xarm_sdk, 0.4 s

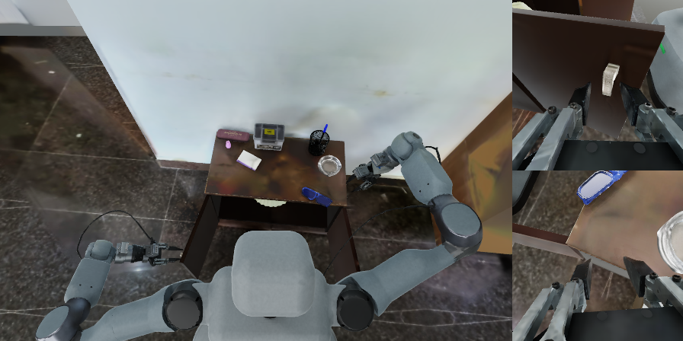R 485 -349 37, -9 44 -89, 92 37 9, 42. L 226 348 -77, 11 -89 -44, -99 -11 -2, 36. Camera -95 28 1207, 49 1 -87, 1 -100 -1
right.set_servo_cartesian([485.0, -348.7, 37.3, 174.2, -26.3, 114.4])
right.set_gripper_position(350)
left.set_servo_cartesian([226.5, 348.5, -76.7, -177.1, -63.8, -86.3])
left.set_gripper_position(300)

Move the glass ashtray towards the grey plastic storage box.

right.set_servo_cartesian([529.1, -330.3, 54.1, 176.4, -19.4, 118.3])
right.set_gripper_position(354)
left.set_gripper_position(305)
